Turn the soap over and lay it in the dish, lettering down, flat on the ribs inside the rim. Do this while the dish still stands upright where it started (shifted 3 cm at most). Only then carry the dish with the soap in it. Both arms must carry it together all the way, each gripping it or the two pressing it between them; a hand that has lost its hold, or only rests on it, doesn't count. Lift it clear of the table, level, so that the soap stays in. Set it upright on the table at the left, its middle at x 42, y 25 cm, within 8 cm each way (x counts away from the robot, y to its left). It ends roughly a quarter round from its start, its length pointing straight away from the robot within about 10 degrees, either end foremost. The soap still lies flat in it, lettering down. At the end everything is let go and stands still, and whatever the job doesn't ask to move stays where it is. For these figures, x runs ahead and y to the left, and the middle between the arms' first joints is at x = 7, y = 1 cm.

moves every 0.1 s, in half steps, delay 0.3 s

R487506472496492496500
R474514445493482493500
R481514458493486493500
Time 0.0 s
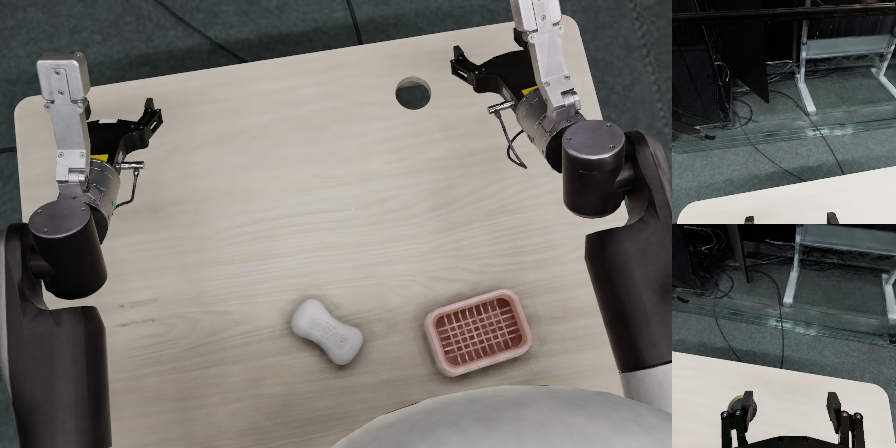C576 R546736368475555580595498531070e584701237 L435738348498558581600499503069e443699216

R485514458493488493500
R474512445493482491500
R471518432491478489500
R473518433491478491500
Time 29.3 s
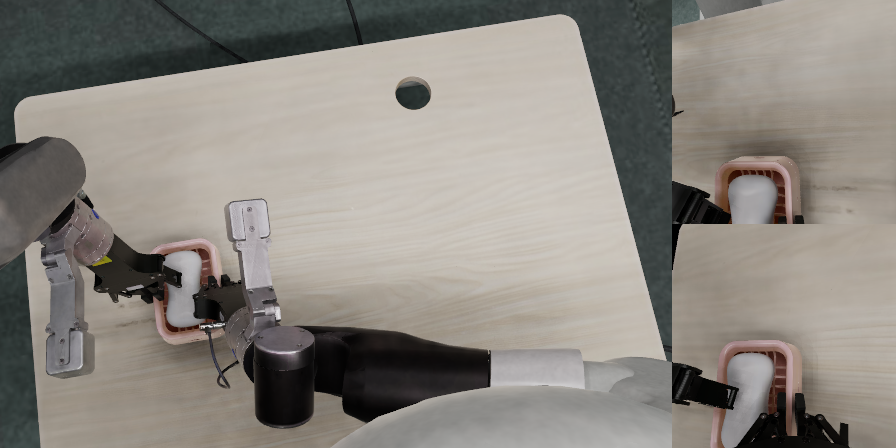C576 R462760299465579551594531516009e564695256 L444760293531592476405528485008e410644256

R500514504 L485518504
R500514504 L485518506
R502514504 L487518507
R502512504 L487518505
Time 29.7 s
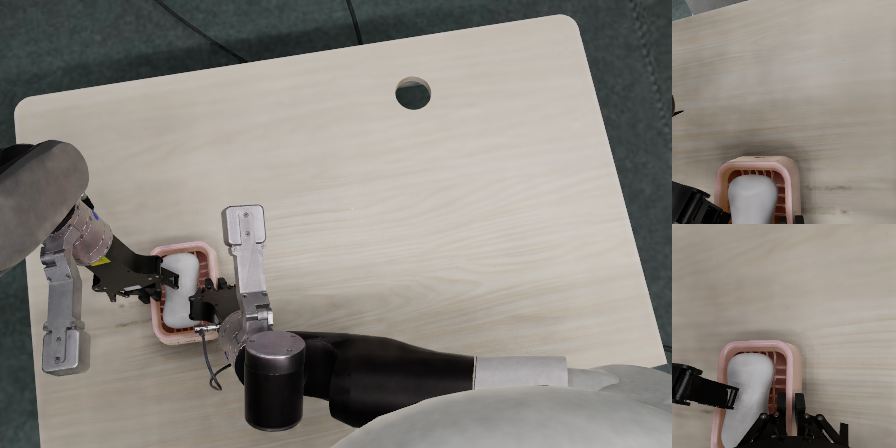C576 R461764299466579551594531515009e562696254 L443764293530592476405527486007e412647257

R500508504 L485512504
R500502502 L485506504
L487504505e505496507
L487504505e505496507
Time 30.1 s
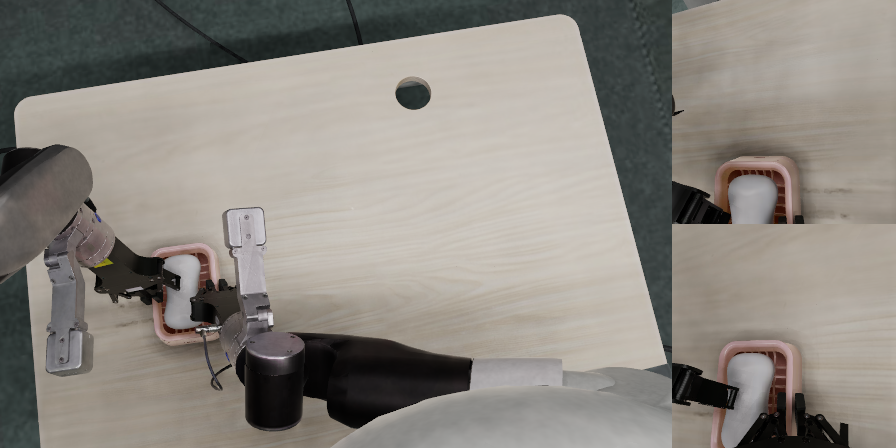C576 R461767299466579551594531515009e561696254 L443766293530592476405527486007e413648257

L485504504
L487504505
L487504505
L485504504
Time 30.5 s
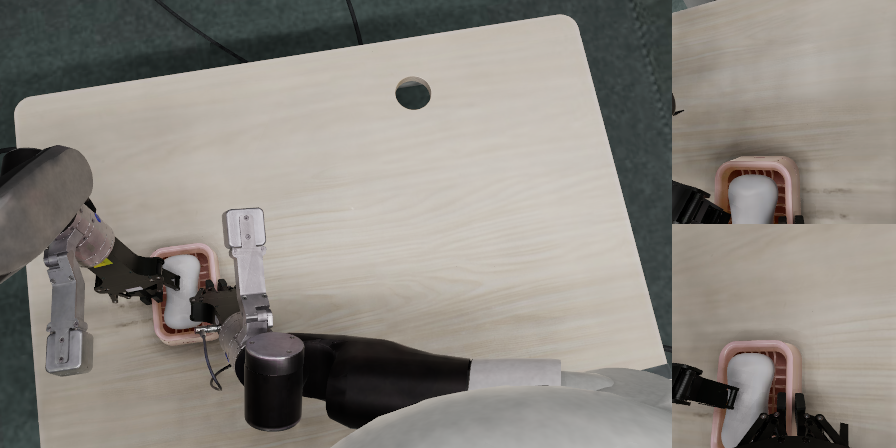C576 R461767299466579551594531515009e561696254 L443766293530592476405528486007e414648258

L485504504
R502500502502500500514 L492504503500500502514
R502500502502500500507 L498504502500500500509
L496504500500500502506
R496500498
R506482485 L493480507
R515464474 L487460511
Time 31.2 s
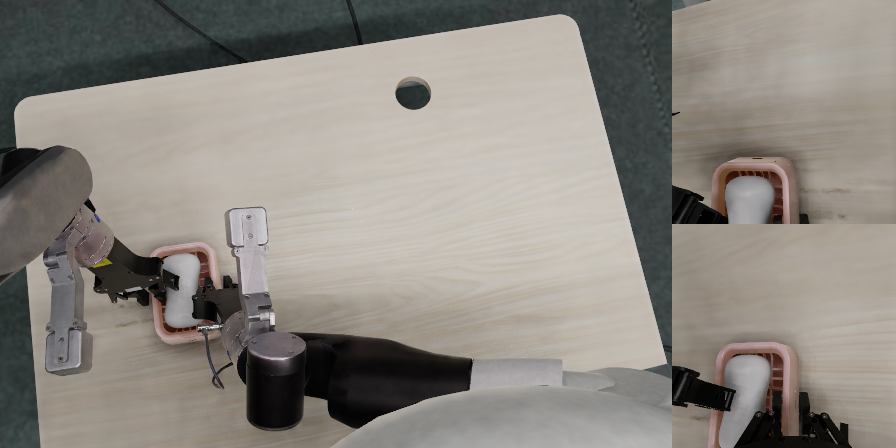C576 R462767300467578552594531515016e562696254 L443767293530592475405527486016e414648258

R535450462 L467438508
R549442455 L454426499
R555448456 L449432492
R553456462 L451442486
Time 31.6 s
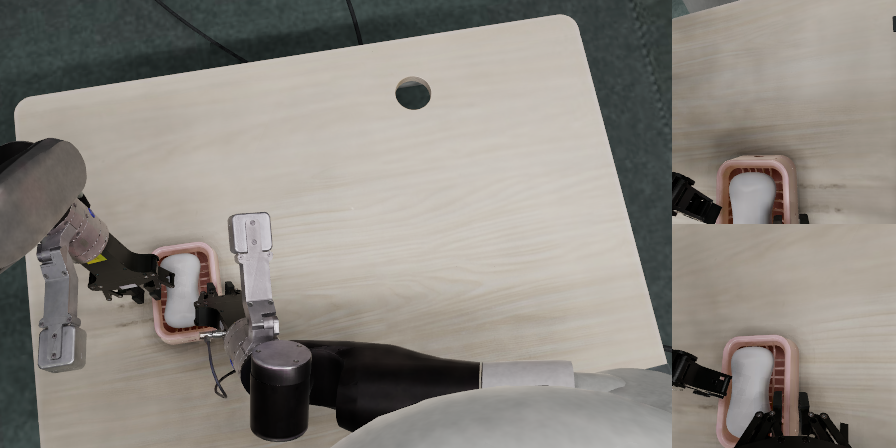C576 R465760295466578553594531514016e567696254 L441760293530592475405527486016e411644256

R533478478 L469468490
R511496493 L488488501
R502500498 L498498502
L496498504
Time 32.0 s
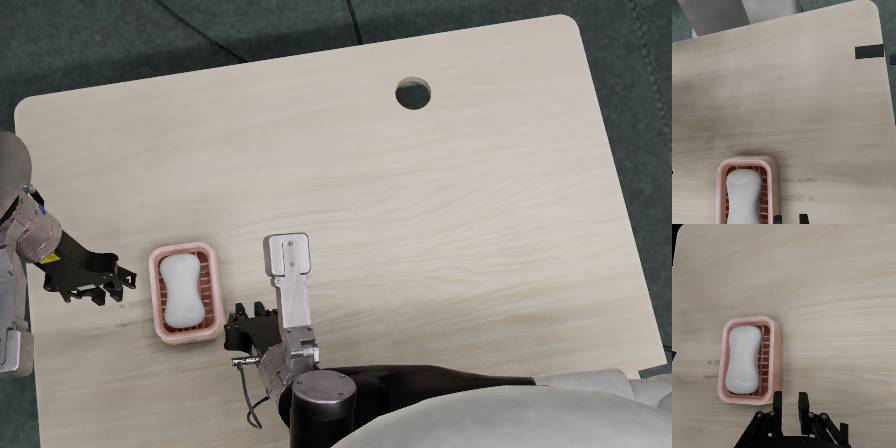C576 R475751288466578552594531515016e576697253 L432749291530592475405527486016e405637251

L496498504
L498498504
L498498504
hold
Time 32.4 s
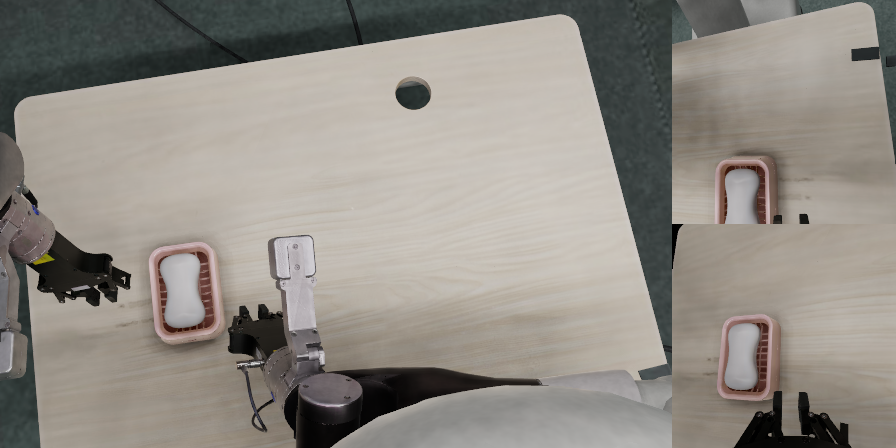C576 R475751288466578552594531515016e577697253 L432749291530592475405527486016e404636251

hold
hold
hold
hold
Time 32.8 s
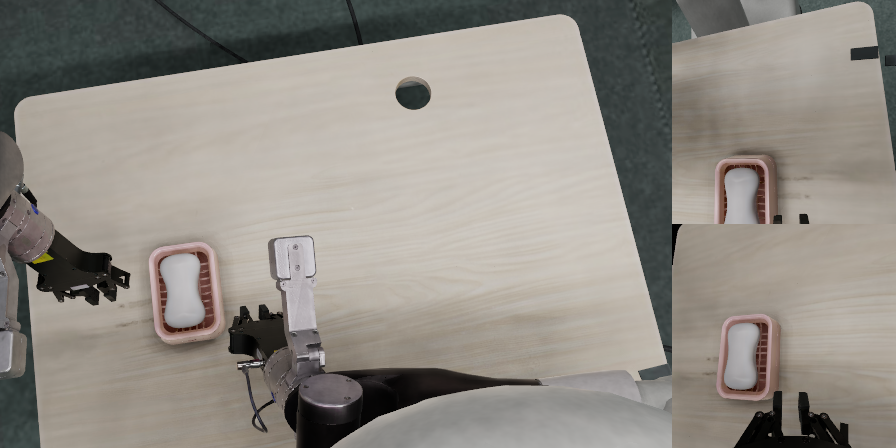C576 R475751288466578552594531515015e577697253 L432749291530592475405527486016e404636251

hold
hold
hold
hold
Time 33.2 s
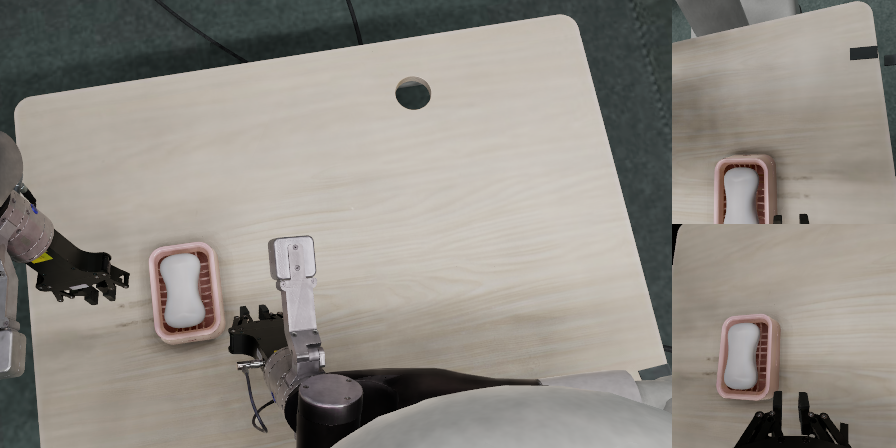C576 R475751288466578552594531515015e577697253 L432749291529592476405527486016e404636251

hold
hold
hold
hold
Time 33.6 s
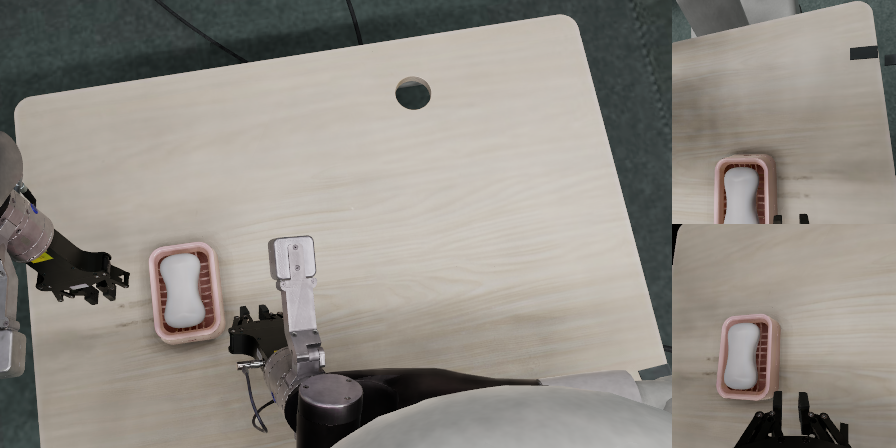C576 R475751288466578552594531515015e577697253 L432749291529592476405527486016e404636251

done
